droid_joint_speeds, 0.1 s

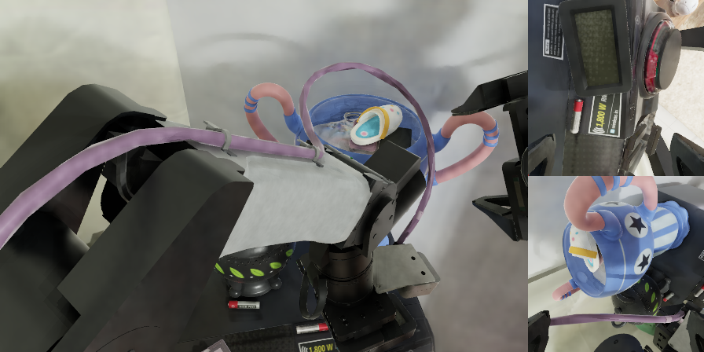R joints -13 62 52 -41 -29 67, 298 -186 288, 65 35 -68, -65 -20 -73, 89. L joints -47 107 66 -42 5 28, 227 -63 99, 1 -14 -99, -96 -26 3, 75. Camera -38 38 652, 67 -2 -74, -7 -100 -3

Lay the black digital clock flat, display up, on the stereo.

[0.00, 0.00, 0.00, 0.00, 0.00, 0.00, 0.00, 0.01, 0.01, 0.02, -0.02, 0.00, 0.00, 0.16]
